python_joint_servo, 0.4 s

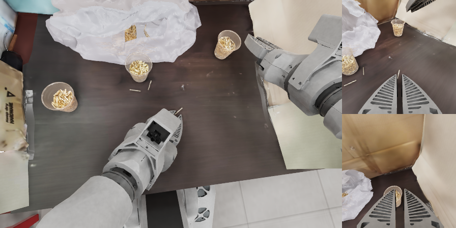R joints -80 4 8 -136 19 -70 -13, 575 -246 121, 83 -1 -56, -13 -98 -18, 20. L joints 81 25 29 -134 -14 62 -3, 423 -43 23, 55 -50 -67, -67 -74 0, 10. Camera 309 40 478, 26 -16 -95, -11 -98 13
right.servo_j([-1.404, 0.067, 0.134, -2.381, 0.324, -1.218, -0.222])
right.gripper.move(0.020)
left.servo_j([1.422, 0.433, 0.513, -2.340, -0.244, 1.089, -0.057])
left.gripper.move(0.010)

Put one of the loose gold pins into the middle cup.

left.servo_j([1.382, 0.407, 0.536, -2.283, -0.237, 1.078, -0.053])
left.gripper.move(0.011)
